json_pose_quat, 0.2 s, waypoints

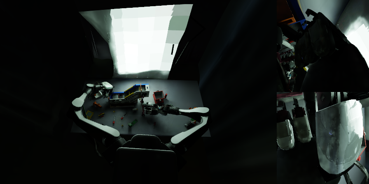R 389 22 89, 50 86 7, -6 -4 100, 16, tips 31 92 72, 33 50 76, 27 73 8, 43 70 -3, 56 69 -17. L 437 337 103, -38 -38 -84, 88 -43 -20, 0, tips 28 -81 75, 28 -54 76, 22 -72 16, 38 -71 6, 54 -70 -5. Camera -198 31 1221, 54 4 -84, 9 -100 2
{"right": {"position": [0.389, 0.022, 0.089], "rotation": [0.201, 0.168, 0.661, 0.703], "gripper": 0.016, "thumb": [0.031, 0.092, 0.072], "index": [0.033, 0.050, 0.076], "middle": [0.027, 0.073, 0.008], "ring": [0.043, 0.070, -0.003], "little": [0.056, 0.069, -0.017]}, "left": {"position": [0.437, 0.337, 0.103], "rotation": [0.057, 0.798, 0.533, -0.275], "gripper": 0.000, "thumb": [0.028, -0.081, 0.075], "index": [0.028, -0.054, 0.076], "middle": [0.022, -0.072, 0.016], "ring": [0.038, -0.071, 0.006], "little": [0.054, -0.070, -0.005]}}

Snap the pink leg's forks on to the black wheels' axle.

{"right": {"position": [0.398, 0.024, 0.089], "rotation": [0.204, 0.168, 0.658, 0.705], "gripper": 0.000}, "left": {"thumb": [0.028, -0.082, 0.075], "index": [0.028, -0.055, 0.076]}}
